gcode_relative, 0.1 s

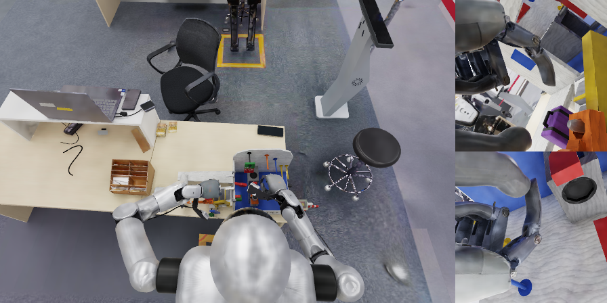R 421 -86 185, 14 42 -90, 98 6 19, 0, tips 39 137 86, 40 140 113, 15 109 55, -1 115 59, -24 114 57. L 387 140 134, 55 -3 -83, -1 100 -5, 46, tips 44 -116 99, 45 -159 130, 17 -105 64, 1 -110 63, -23 -110 63. Camera -19 39 1316, 47 3 -88, 4 -100 -1

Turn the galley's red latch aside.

T1 G91 G1 X-0.9 Y6.5 Z1.1
T2 G91 G1 X0.0 Y0.0 Z0.0 A0.0 B0.0 C0.0 S49.3
